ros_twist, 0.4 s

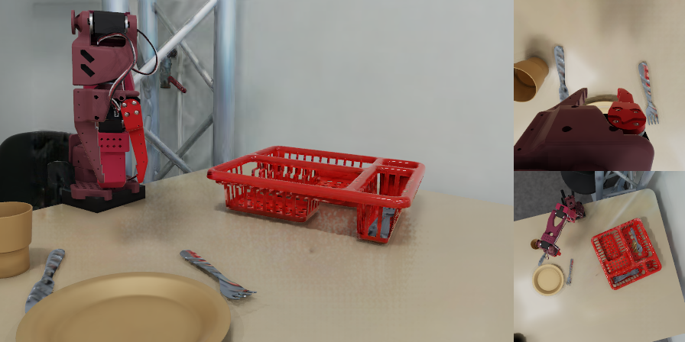R 167 -143 101, 5 -6 -100, 69 72 -1, 33. Camera 534 -484 219, -48 85 -22, 86 50 4

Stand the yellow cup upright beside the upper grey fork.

twist: {linear: {x: -0.164, y: -0.156, z: -0.016}, angular: {x: -0.09, y: -0.07, z: -0.95}}
gripper: {position: 0.034}
